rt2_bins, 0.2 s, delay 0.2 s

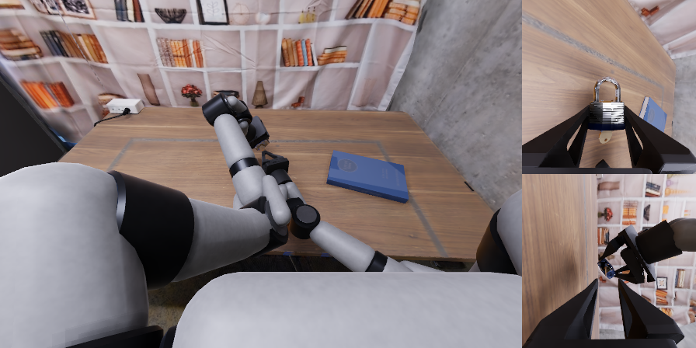R 547 46 107, 93 36 -4, 5 -1 100, 31. L 636 62 105, 54 -41 -74, 15 -81 56, 50. Base. Camera 62 58 541, 69 0 -72, 0 -100 0

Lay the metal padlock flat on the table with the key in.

0 126 119 129 128 128 127 162 128 131 121 155 132 121 230 128 128 128
